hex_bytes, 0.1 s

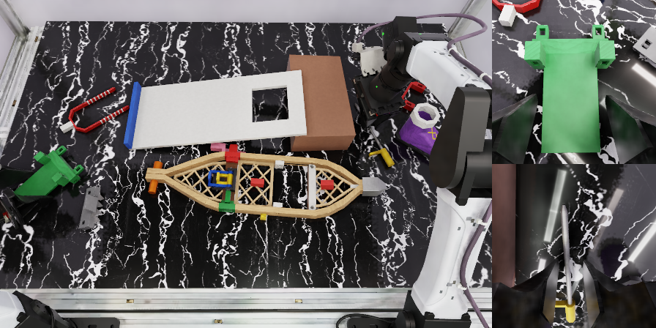R 299 709 472, -7 97 21, 95 0 30, 26. L -430 706 299, 67 35 66, 70 0 -71, 75. Camera 724, 1 89 45, 100 -1 0

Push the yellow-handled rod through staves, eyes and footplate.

7FC7FC802800800800B3C800800800800800800209
